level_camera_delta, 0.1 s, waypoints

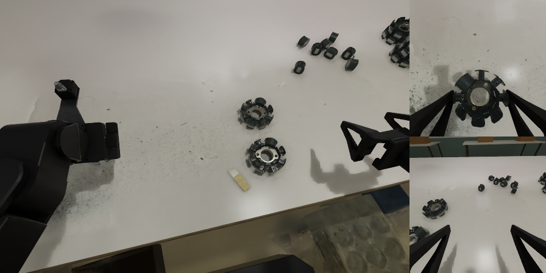R 333 348 225, -20 38 90, 98 0 22, 99. L -228 388 196, -10 88 46, 99 4 13, 84. Camera 460, 1 88 48, 100 -1 0

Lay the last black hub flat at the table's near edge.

L537509478497509500486
